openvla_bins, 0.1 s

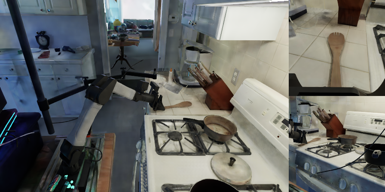R 114 75 1065, 90 21 39, 28 41 -87, 52. Camera 602, 1 -87 -49

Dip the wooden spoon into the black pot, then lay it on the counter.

128 127 128 128 128 128 179
